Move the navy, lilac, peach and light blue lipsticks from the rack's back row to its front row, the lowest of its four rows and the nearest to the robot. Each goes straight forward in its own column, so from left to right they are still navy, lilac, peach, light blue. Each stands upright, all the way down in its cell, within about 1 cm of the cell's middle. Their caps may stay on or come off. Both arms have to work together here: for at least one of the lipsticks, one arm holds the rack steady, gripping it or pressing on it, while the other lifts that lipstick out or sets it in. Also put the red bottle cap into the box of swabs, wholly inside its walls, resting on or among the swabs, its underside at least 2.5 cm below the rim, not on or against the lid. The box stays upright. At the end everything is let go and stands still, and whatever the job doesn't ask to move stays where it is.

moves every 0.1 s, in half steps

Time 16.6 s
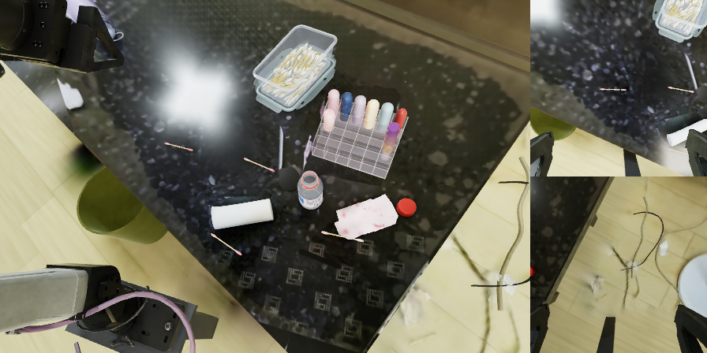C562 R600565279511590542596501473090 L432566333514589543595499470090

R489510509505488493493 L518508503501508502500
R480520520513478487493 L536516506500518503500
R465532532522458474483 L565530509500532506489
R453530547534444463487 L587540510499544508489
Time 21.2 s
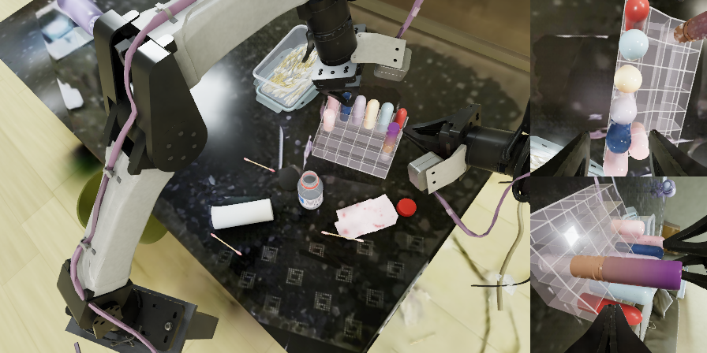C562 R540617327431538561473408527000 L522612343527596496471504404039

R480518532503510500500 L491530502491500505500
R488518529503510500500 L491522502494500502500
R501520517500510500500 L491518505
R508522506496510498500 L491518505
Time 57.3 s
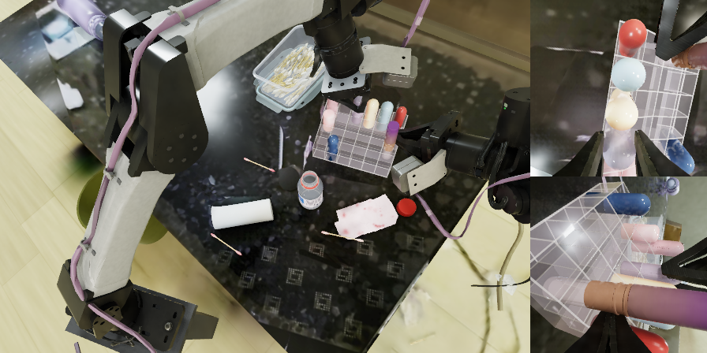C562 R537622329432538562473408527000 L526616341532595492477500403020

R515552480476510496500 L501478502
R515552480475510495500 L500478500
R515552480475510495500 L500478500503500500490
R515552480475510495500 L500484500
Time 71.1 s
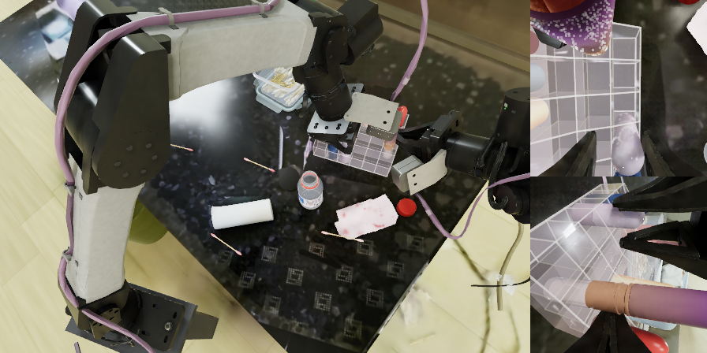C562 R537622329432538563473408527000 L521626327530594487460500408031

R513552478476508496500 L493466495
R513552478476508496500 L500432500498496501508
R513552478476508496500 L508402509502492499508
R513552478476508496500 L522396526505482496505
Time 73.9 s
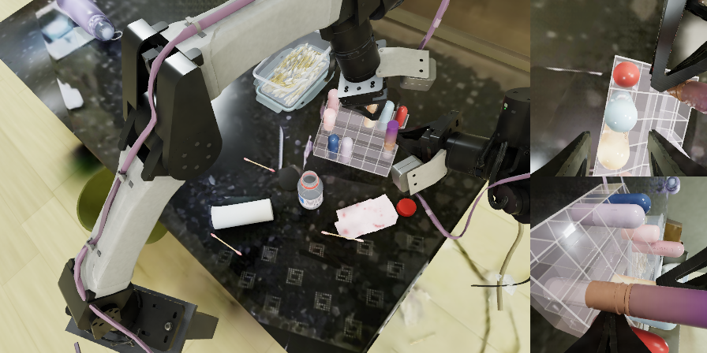C562 R537622329432538563473408527000 L532616339533594493478500402038

R513552478476508496500
R513552478476508496500
R513552478476508496500 L500500503
R513552478476508496500 L500500503
R513552478476508496500 L500500503498500501472
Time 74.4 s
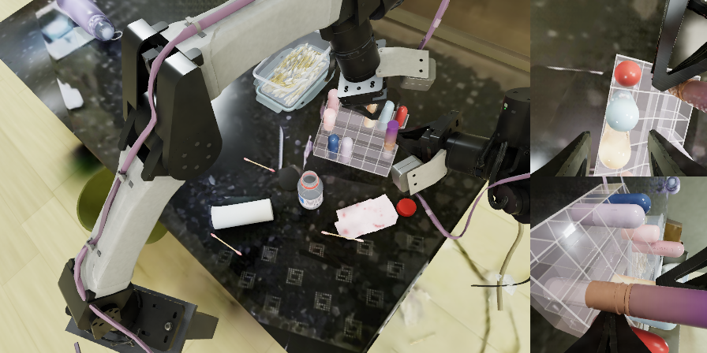C562 R537622329432538563473408527000 L532616339533594493479501402032

R513552478476508496500 L501500502498500501472
R513552478476508496500 L503500500498500501484
R513552478476508496500 L499500498498500501491
R513552478476508496500 L500500500500500500491
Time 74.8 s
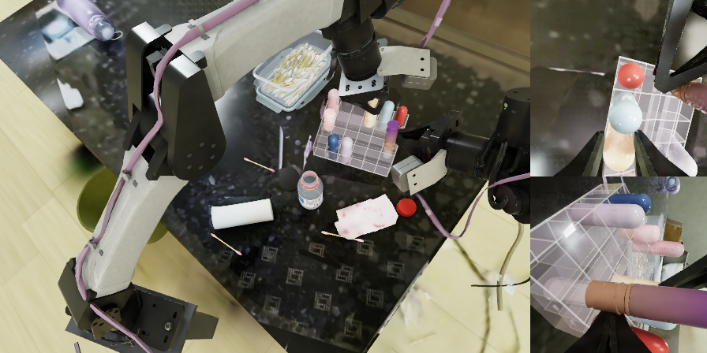C562 R537622329432538563473408527000 L532616340533594493479500402019

R513552478476508496500 L500500500500500500492
R513552478476508496500 L500494500
R513552478476508496500 L500488500
R513552478476508496500 L500482500
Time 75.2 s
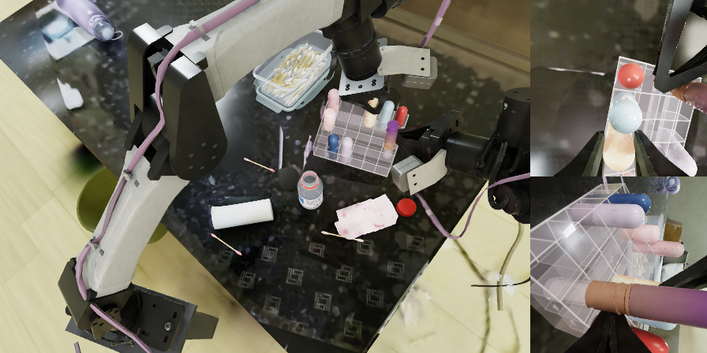C562 R537622329432538563473408527000 L532616340533594493479500402019

R513552478476508496500 L500478500
R513552478476508496500 L500474500
R513552478476508496500 L499476498502500499490
R513552478476508496500 L497478497503500497490
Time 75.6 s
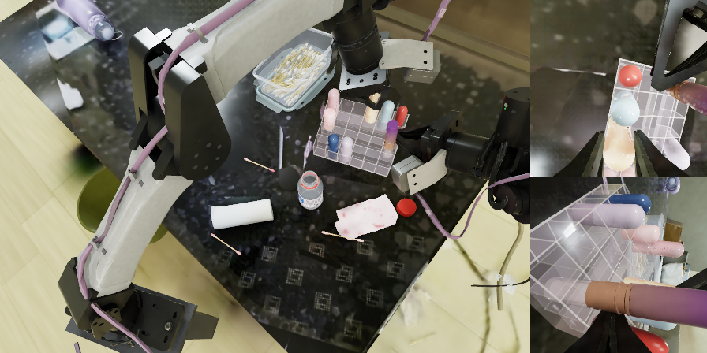C562 R537622329432538563473408527000 L532613340533594493479500402019

R513552478476508496500 L497478497
R513552478476508496500 L497472497506500498490
R513552478476508496500 L499456498509500495490
R513552478476508496500 L497452500510500494490
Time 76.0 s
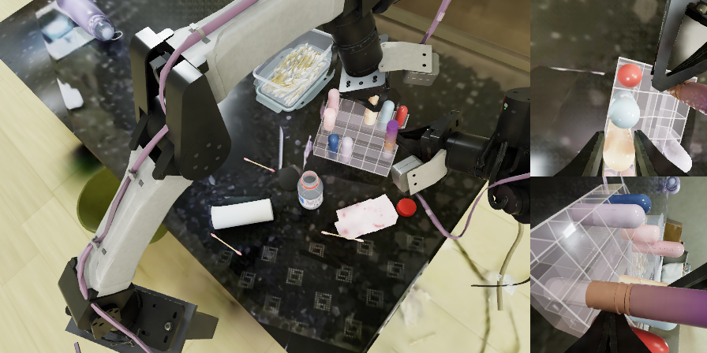C562 R537622329432538563473408527000 L532614340532594493479500402019

R513552478476508496500 L496446501510500494490
R513552478476508496500 L496444501510500494490
R513552478476508496500 L496444501510498494490
R513552478476508496500 L496446501510500494490
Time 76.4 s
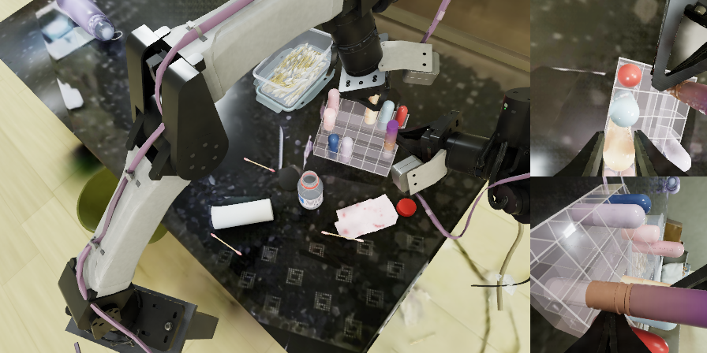C562 R537622329432538563473408527000 L532614340533594494479501402019

R513552478476508496500 L496448501510500494490
R513552478476508496500 L496452501509500495490
R513552478476508496500 L494456500507500496490
R513552478476508496500 L494456500507500496490
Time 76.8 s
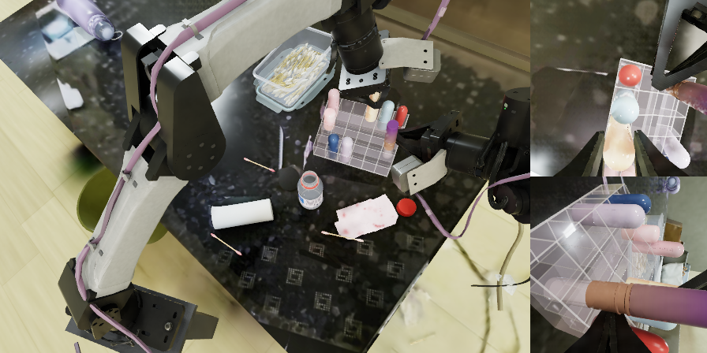C562 R537622329432538563473408527000 L532612340533594495479502402019

R513552478476508496500 L494460500507500496490
R513552478476508496500 L494470500
R513552478476508496500 L497488500
R513552478476508496500 L502506499
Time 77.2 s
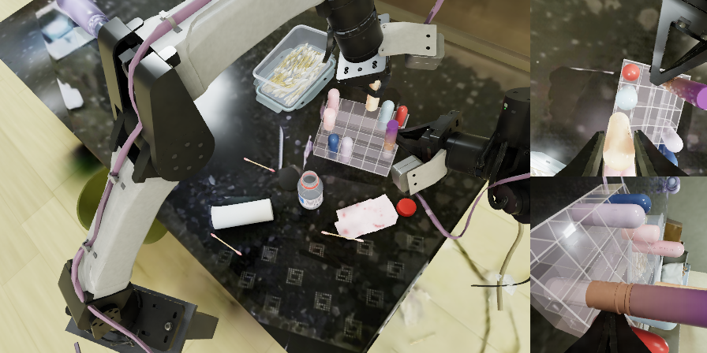C562 R537622329432538563473408527000 L532605340535594499479507402019

R513552478476508496500 L502514499
R513552478476508496500 L503514497
R513552478476508496500 L503514497
R513552478476508496500 L503514497
R513552478476508496500 L503514497
R513552478476508496500 L502514499
R513552478476508496500 L503514497
R513552478476508496500 L500514497
R513552478476508496500 L500512497
R513552478476508496500 L502506499
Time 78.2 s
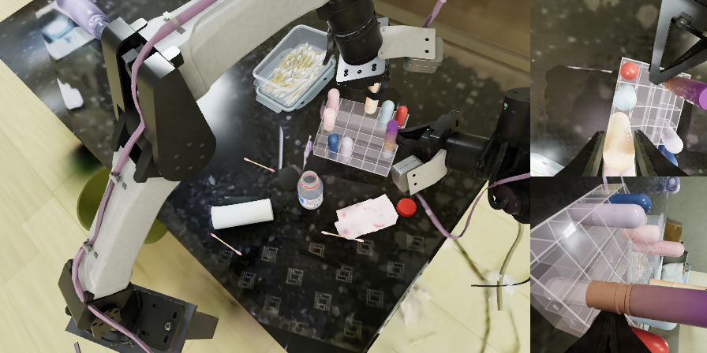C562 R537622329432538563473408527000 L531607340534594498479506402019

R513552478476508496500
R513552478476508496500
R513552478476508496500 L503496500
R513552478476508496500 L501492502
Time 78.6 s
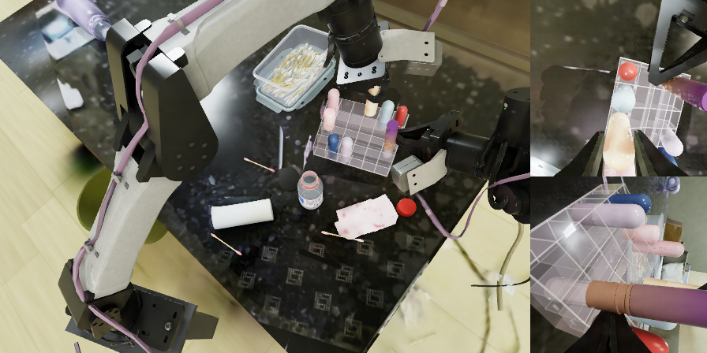C562 R537622329432538563473408527000 L531608340534594497479505402019

R513552478476508496500 L501492502
R513552478476508496500 L497486490500504497490
R513552478476508496500 L492482478499508498490
R513552478476508496500 L481490456494518502490
R513552478476508496500 L473488447495524504490
R513552478476508496500 L476486450495522504490
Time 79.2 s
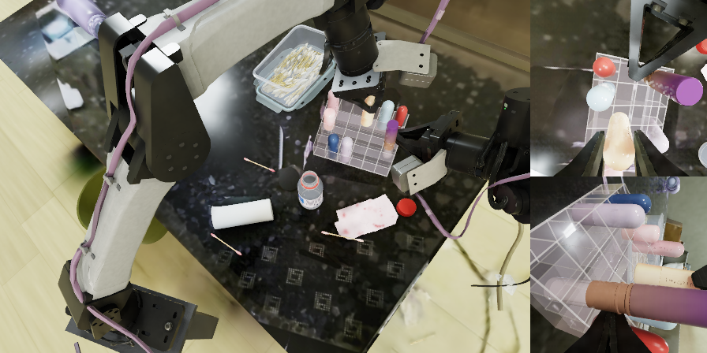C562 R537622329432538563473408527000 L529610335532594491473500404019

R513552478476508496500 L479494450495522504490
R513552478476508496500 L484494456497520503490
R513552478476508496500 L484490459498520501490
R513552478476508496500 L490482466500518497490
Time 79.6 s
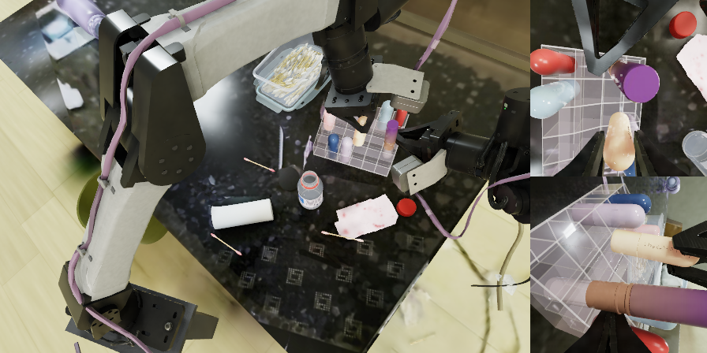C562 R537622329432538563473408527000 L526615328526595484465493406019

R513552478476508496500 L492476472502516496490
R513552478476508496500 L495474478503512495490
R513552478476508496500 L496478483503510495490
R513552478476508496500 L497484484505508496490
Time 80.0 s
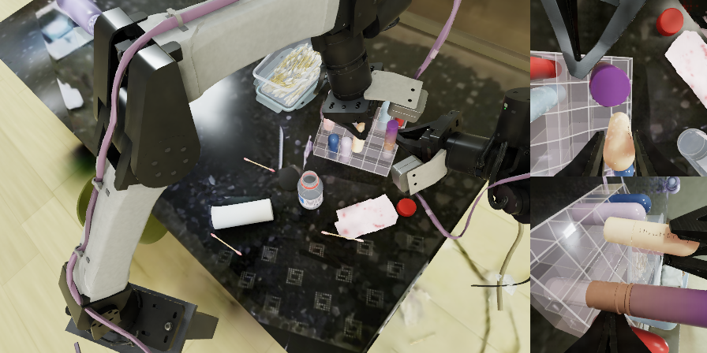C562 R537622329432538563473408527000 L525616326525595482461493408019

R513552478476508496500 L496488485503506497490
R513552478476508496500 L495490488503506497490
R513552478476508496500 L496484493505504496490
R513552478476508496500 L497478497506504495490
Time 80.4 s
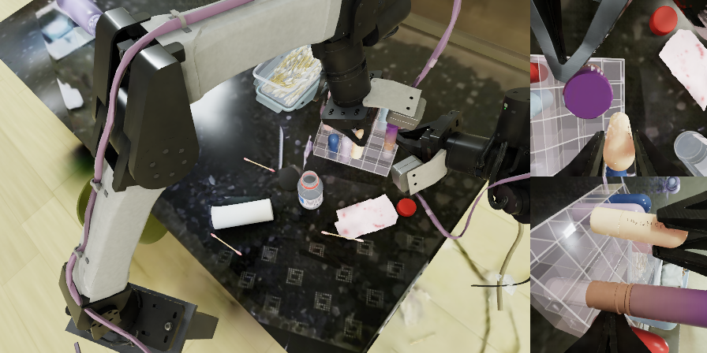C562 R537622329432538563473408527000 L525618324525595480459491409019

R513552478476508496500 L499476498507502496490
R513552478476508496500 L498476501507502496490
R513552478476508496500 L498476501507502496490
R513552478476508496500 L497476500507502496490
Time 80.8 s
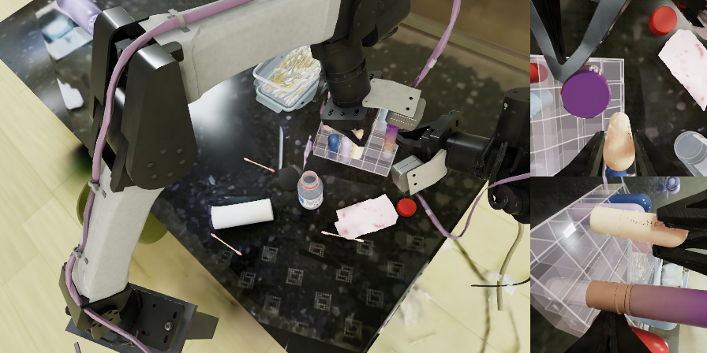C562 R537622329432538563473408527000 L525617324525595480459492409019

R513552478476508496500 L498476501506502498490
R513552478476508496500 L500482500
R513552478476508496500 L500492500
R513552478476508496500
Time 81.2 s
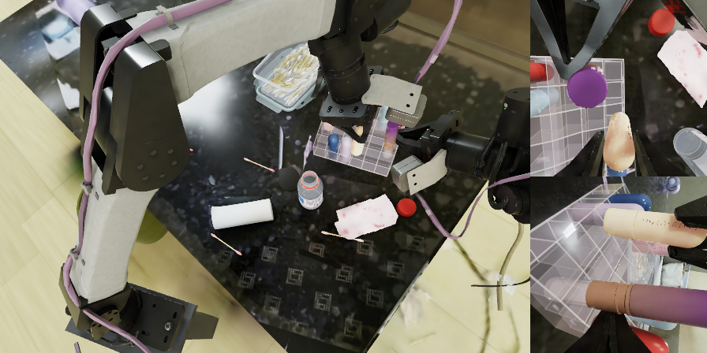C562 R537622329432538563473408527000 L525615324526595482458494409019

R513552478476508496500
R513552478476508496500
R513552478476508496500
R513552478476508496500 L506502500502500499490
R513552478476508496500 L511506501
R513552478476508496500 L514510504502500496490
R513552478476508496500 L516514507503500495490
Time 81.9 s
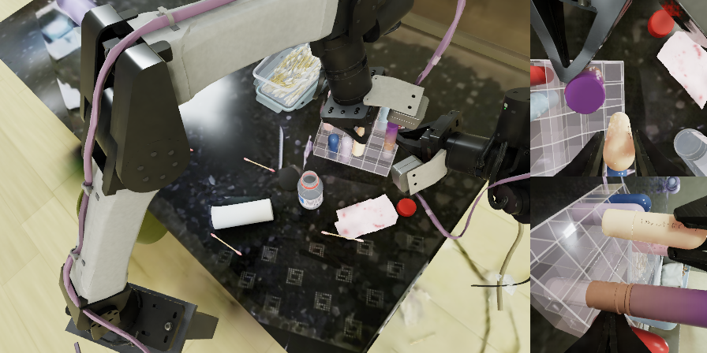C562 R537622329432538563473408527000 L525615324526595483458495409019

R513552478476508496500 L515520508503498495490
R513552478476508496500 L511524507
R513552478476508496500 L504528502
R513552478476508496500 L502526499
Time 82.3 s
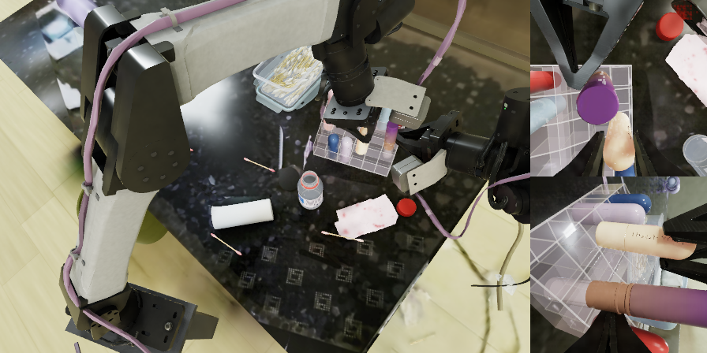C562 R537622329432538563473408527000 L527616325528595485458498409019

R513552478476508496500 L499526498497498503490
R513552478476508496500 L497530497
R513552478476508496500 L496534495495498504490
R513552478476508496500 L493538495494498505490
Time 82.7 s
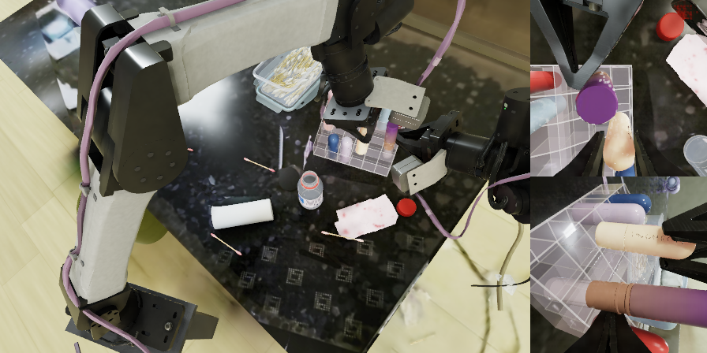C562 R537622329432538563473408527000 L527616325529595485458498409019

R513552478476508496500 L493542495494498505490
R513552478476508496500 L493544495494498505490
R513552478476508496500 L495548494494498505490
R513552478476508496500 L496552495495498504490
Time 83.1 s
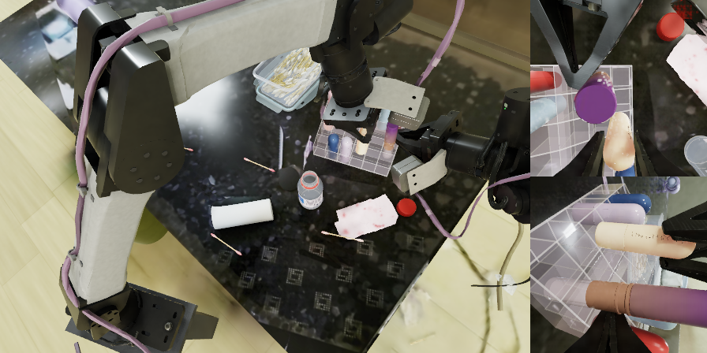C562 R537622329432538563473408527000 L527616325530594485458499409019

R513552478476508496500 L499552498495498504490
R513552478476508496500 L500554500495498504490
R513552478476508496500 L500556500495498504490
R513552478476508496500 L501558502495498504490
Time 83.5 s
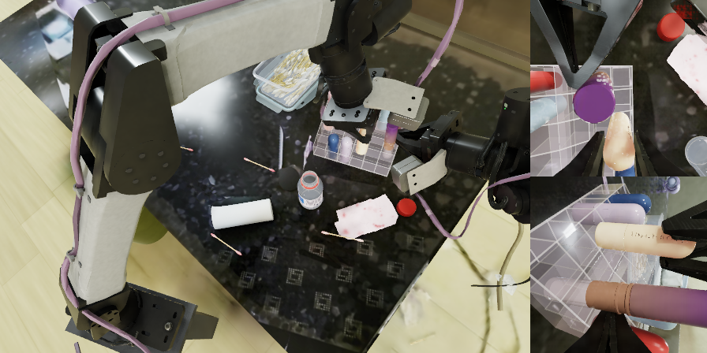C562 R537622329432538563473408527000 L527616325530594486458500409019

R513552478476508496500 L501560502
R513552478476508496500 L503564500495498504490
R513552478476508496500 L501566502495498504490
R513552478476508496500 L501570502495498504490
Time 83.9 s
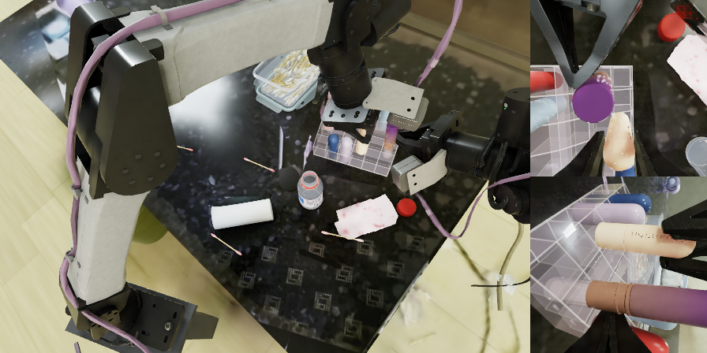C562 R537622329432538563473408527000 L527616325531594486458501409019

R513552478476508496500 L501572502495498507490
R513552478476508496500 L500574500495498507490
R513552478476508496500 L500576500494498508490
R513552478476508496500 L499578498494498508490
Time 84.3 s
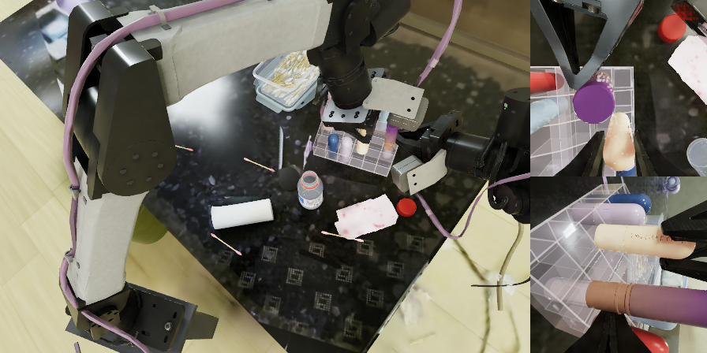C562 R537622329432538563473408527000 L527616325532594487458502409019

R513552478476508496500 L497578500494498508490
R513552478476508496500 L496578498494498508490
R513552478476508496500 L496578498492498509490
R513552478476508496500 L497578500492498509490
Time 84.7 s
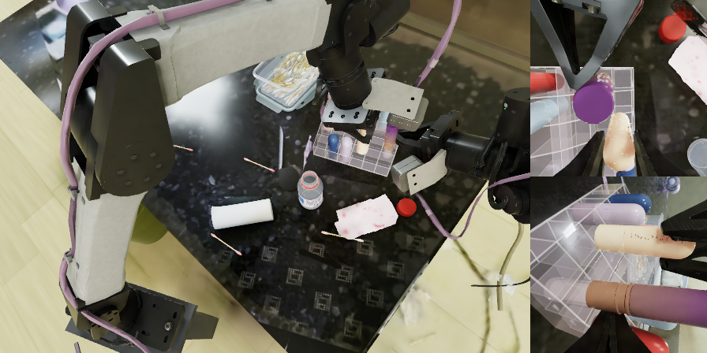C562 R537622329432538563473408527000 L527616325532594487458502409019

R513552478476508496500 L497578500492498509490
R513552478476508496500 L497578500492498509490
R513552478476508496500 L497578500492498509490
R513552478476508496500 L497578500492498509490
R513552478476508496500 L496570498492498509490
R513552478476508496500 L495562497491498511490
R513552478476508496500 L495554497491498511490
R513552478476508496500 L495546497492498512490
R513552478476508496500 L495538497492498512490
R513552478476508496500 L495530497492498512490
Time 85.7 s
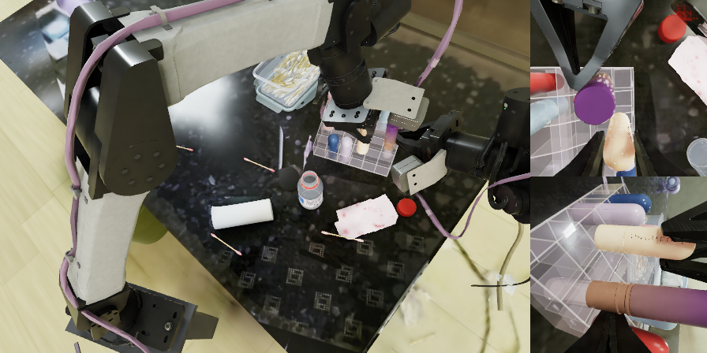C562 R537622329432538563473408527000 L527616325531594487458501409019

R513552478476508496500 L493524495491498511490
R513552478476508496500 L493518495491498511490
R513552478476508496500 L492516494491498511490
R513552478476508496500 L491516492491498511490
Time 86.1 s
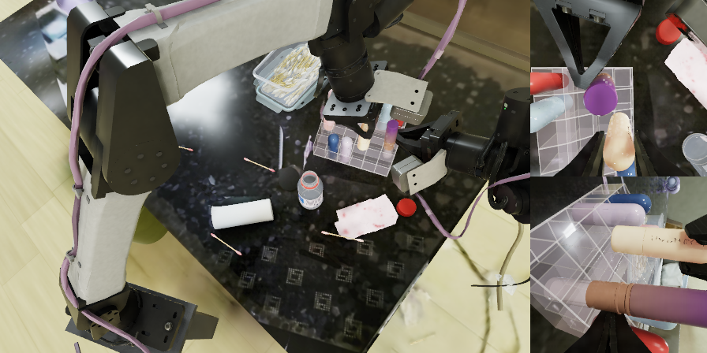C562 R537622329432538563473408527000 L527612325531594486458501409019

R513552478476508496500 L489518493491498511490
R513552478476508496500 L489518493491498511490
R513552478476508496500 L493520495491498511490
R513552478476508496500 L495526497492498509490
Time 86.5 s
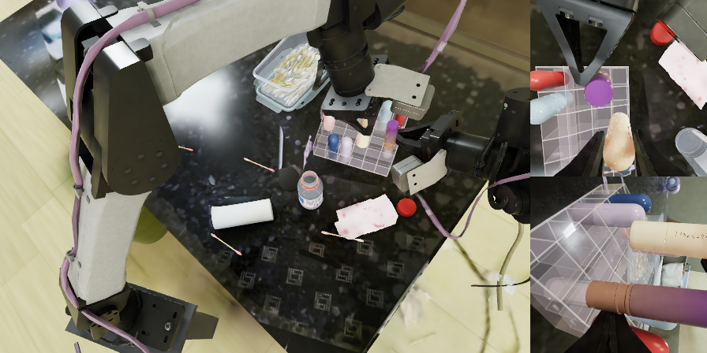C562 R537622329432538563473408527000 L526609324530594486458500409019

R513552478476508496500 L495534497492498509490
R513552478476508496500 L493542495491498511490
R513552478476508496500 L495542497492498509490
R513552478476508496500 L496542498492498509490
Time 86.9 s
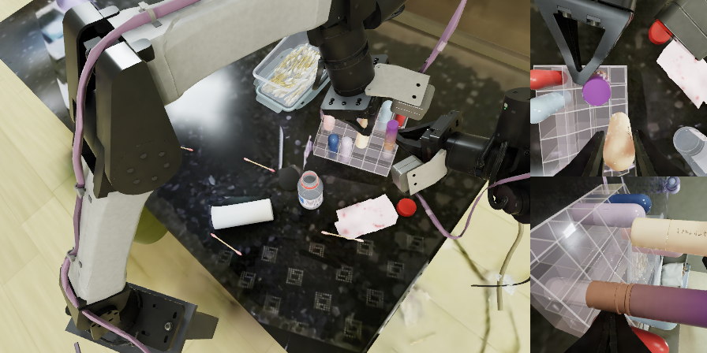C562 R537622329432538563473408527000 L526610324529595485458498409019

R513552478476508496500 L496536498494498508490
R513552478476508496500 L497522500495498504490
R513552478476508496500 L499506498
R513552478476508496500
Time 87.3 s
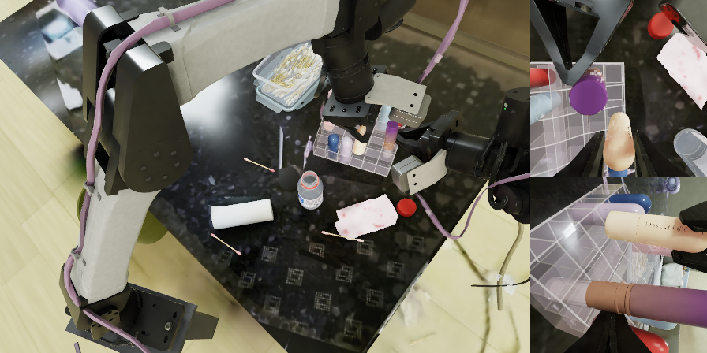C562 R537622329432538563473408527000 L526614324526595483458495410019

R513552478476508496500
R513552478476508496500 L501506502
R513552478476508496500 L504512505
R513552478476508496500 L508514506502500496490
R513552478476508496500 L509516508503500495490
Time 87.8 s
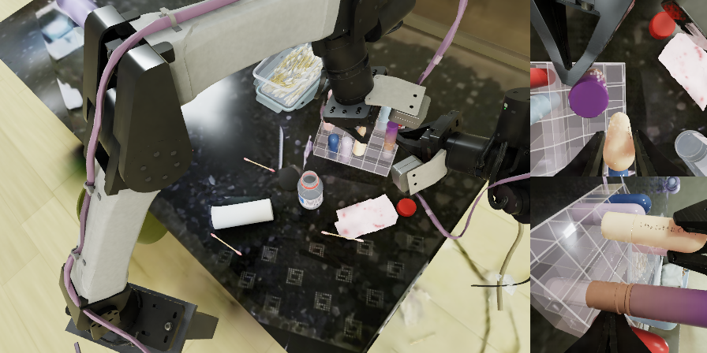C562 R537622329432538563473408527000 L526615324526595483458495409019

R513552478476508496500 L509520508
R513552478476508496500 L509516508503500495490
R513552478476508496500 L509512508
R513552478476508496500 L504514505
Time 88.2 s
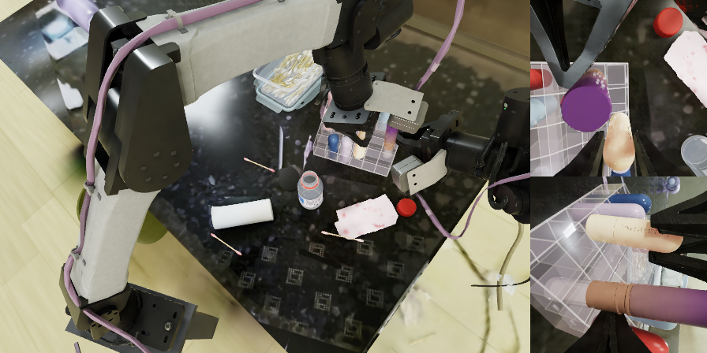C562 R537622329432538563473408527000 L526619324527595483458496409019

R513552478476508496500 L503510503500500497490
R513552478476508496500 L501508502
R513552478476508496500 L499508498500500500490
R513552478476508496500 L496510498
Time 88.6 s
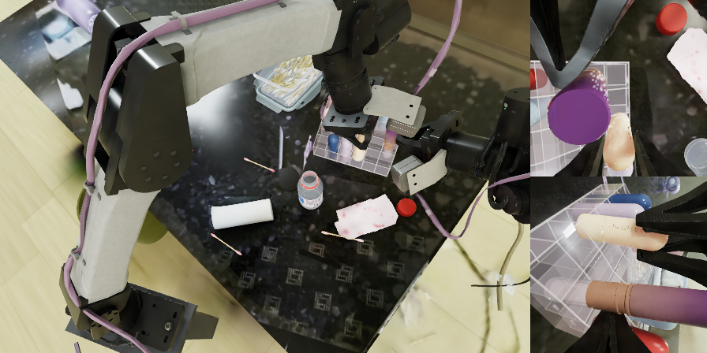C562 R537622329432538563473408527000 L526621324527595483458496409019

R513552478476508496500 L499510498
R513552478476508496500 L499510498
R513552478476508496500 L500508500
R513552478476508496500 L500508500
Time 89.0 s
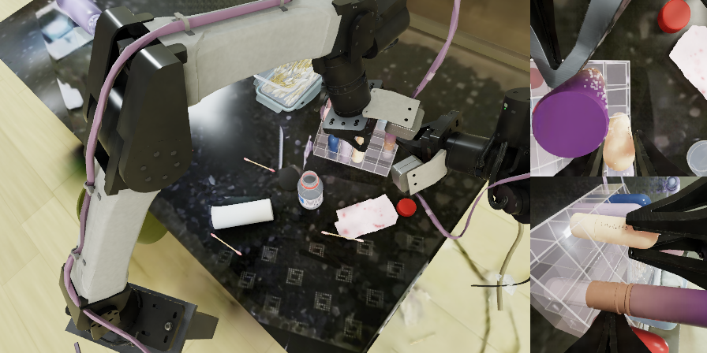C562 R537622329432538563473408527000 L526622324526595483458496409019

R513552478476508496500 L504508502500500497490
R513552478476508496500 L505510503
R513552478476508496500 L507508505502500496490
R513552478476508496500 L509508505
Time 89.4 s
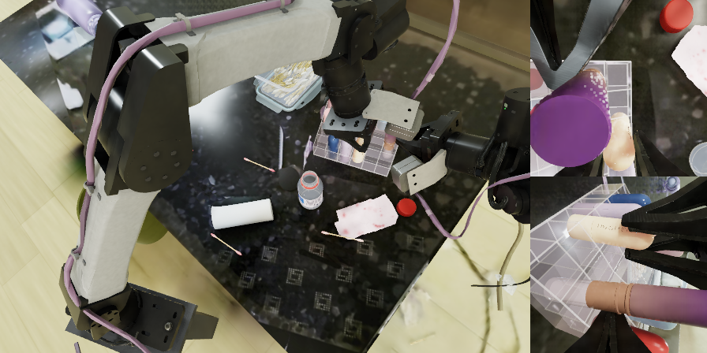C562 R537622329432538563473408527000 L526623324527595484458496409019

R513552478476508496500 L507510505
R513552478476508496500 L507512505503500495490
R513552478476508496500 L507514505
R513552478476508496500 L505514503
